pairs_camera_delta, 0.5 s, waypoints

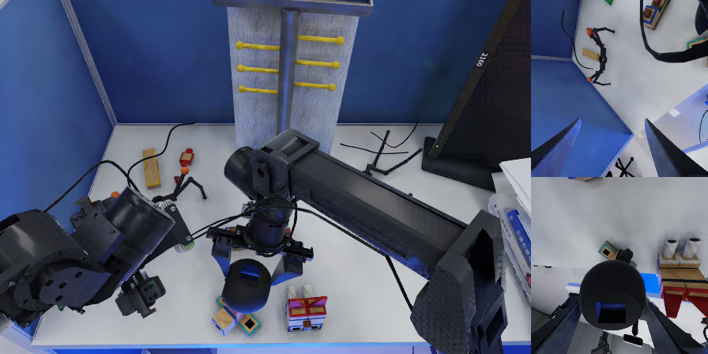R -27 169 614, -26 81 53, 96 25 10, 76. L -207 110 540, -19 7 98, 47 88 2, 80. Camera 703, 1 -65 -76

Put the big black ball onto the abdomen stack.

R: position x=-8 y=+4 z=-7 rotation rx=+10.6 ry=-12.1 rz=-17.6 grip=-41 | L: position x=-36 y=+22 z=-8 rotation rx=-3.0 ry=+5.9 rz=-22.3 grip=+1
